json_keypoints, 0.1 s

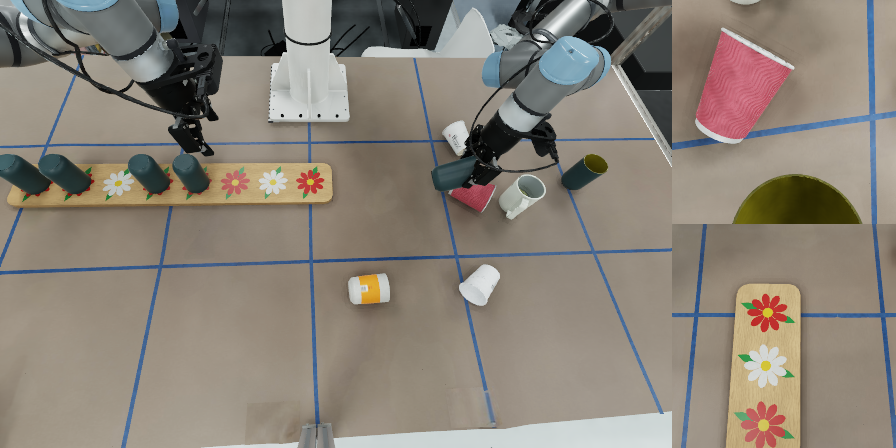R 414 -202 286, 0 23 -97, 100 -1 0, 88. L 448 374 176, 11 -21 -97, 99 -11 13, 69. Camera 856 3 810, -41 7 -91, 6 100 5
{"right": {"points": [413.4, -229.4, 403.0, 359.8, -201.7, 286.1, 467.4, -202.7, 286.1]}, "left": {"points": [434.7, 398.8, 292.8, 491.5, 368.6, 182.1, 403.5, 378.5, 170.3]}}

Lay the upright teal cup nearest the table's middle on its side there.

{"right": {"points": [413.3, -229.2, 403.0, 359.8, -201.5, 286.2, 467.2, -202.5, 286.2]}, "left": {"points": [478.0, 324.2, 239.2, 514.3, 281.9, 130.2, 466.2, 285.6, 123.6]}}
